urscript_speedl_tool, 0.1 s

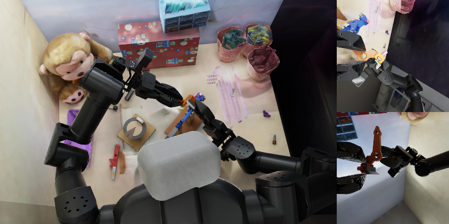R 80 931 391, -56 -63 53, 43 -77 -46, 25. L 24 935 398, 86 44 -24, -7 -38 -92, 21. Camera 1266, -2 93 35, 100 2 0

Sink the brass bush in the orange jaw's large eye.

speedl(in_tool([0.003, 0.001, 0.000, 0.00, 0.00, 0.00]), a=5) # right
rq_move(255) # right
speedl(in_tool([-0.010, 0.000, -0.078, -0.02, -0.06, 0.01]), a=5) # left
rq_move(193) # left
